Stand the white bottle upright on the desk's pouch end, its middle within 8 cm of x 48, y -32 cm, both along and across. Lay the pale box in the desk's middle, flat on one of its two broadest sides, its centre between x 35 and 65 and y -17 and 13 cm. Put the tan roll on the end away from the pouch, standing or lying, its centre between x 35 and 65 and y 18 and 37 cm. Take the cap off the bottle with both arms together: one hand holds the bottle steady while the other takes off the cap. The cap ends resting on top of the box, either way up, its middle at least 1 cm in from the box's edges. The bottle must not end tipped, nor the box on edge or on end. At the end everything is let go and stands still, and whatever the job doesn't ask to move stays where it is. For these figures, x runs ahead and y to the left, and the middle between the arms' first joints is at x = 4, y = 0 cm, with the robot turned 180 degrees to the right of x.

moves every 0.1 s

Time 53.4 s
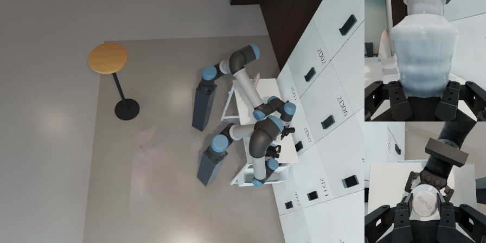C564 R683915417502594466400500494038 L687943427537500593593500463033

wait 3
R499494500
R499489500
R499475500
R499464501
R500500500 L500500500
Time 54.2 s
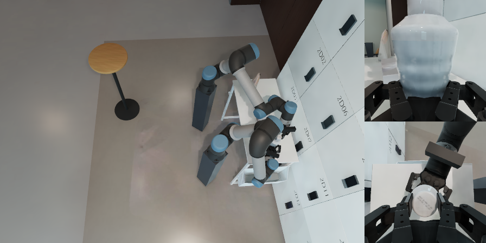C564 R683910417502594466400500494038 L687943427537500593593500463033

R500500500
R500507500
R500506500
R500505500
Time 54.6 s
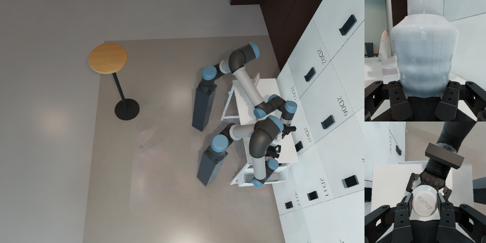C564 R683910417502594466400500494038 L687943427537500593593500463033

R500505500
R500504500
R500504500
R500503500
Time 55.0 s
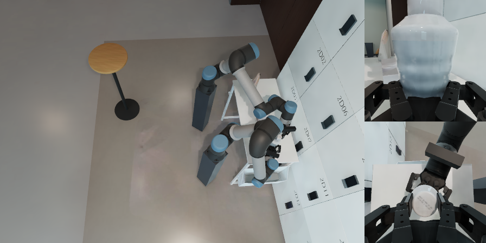C564 R683911417502594466400500494038 L687943427537500593593500463033

R500502500
R500502500
hold
R500497500
R500492500
R500481506
R500470512
R498473536 L500501500
